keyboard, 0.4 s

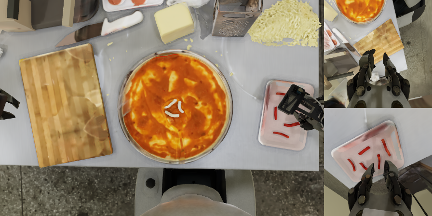R 298 799 -5, -29 94 18, 52 0 85, 27. L -398 551 -4, 41 90 -15, -34 0 -94, 20. Camera 833, -11 99 -1, 99 11 0

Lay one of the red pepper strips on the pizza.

R> f6 x1
